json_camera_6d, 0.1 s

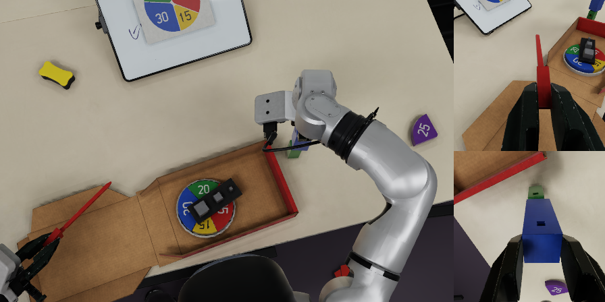R 139 -39 846, 3 31 95, 4 -95 31, 30. L -281 144 756, 57 -61 55, 80 57 -20, 10. Camera 929, 0 -31 -95
{"right": {"position": [0.139, -0.039, 0.846], "rotation": [-0.999, -0.026, 0.035, 0.035, -0.950, 0.309], "gripper": 0.030}, "left": {"position": [-0.281, 0.144, 0.756], "rotation": [0.197, -0.550, -0.811, 0.795, 0.574, -0.196], "gripper": 0.010}}

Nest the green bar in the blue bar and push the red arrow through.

{"right": {"position": [0.136, -0.035, 0.852], "rotation": [-0.999, -0.026, 0.025, 0.033, -0.949, 0.315], "gripper": 0.018}, "left": {"position": [-0.282, 0.144, 0.756], "rotation": [0.196, -0.550, -0.812, 0.796, 0.573, -0.196], "gripper": 0.000}}
